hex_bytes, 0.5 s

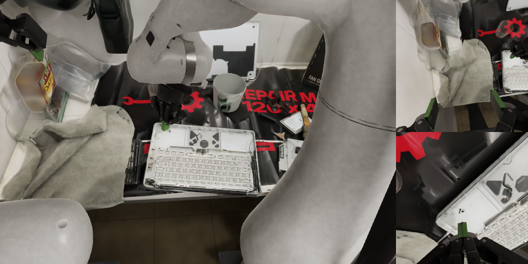R -58 641 564, -12 98 -14, 77 0 -64, 2. L -318 324 441, -3 90 43, 100 0 7, 87. Camera 694, 5 76 65, 100 -6 0

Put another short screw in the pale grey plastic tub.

A4488665581986E8B4FFA80080080080080080000B
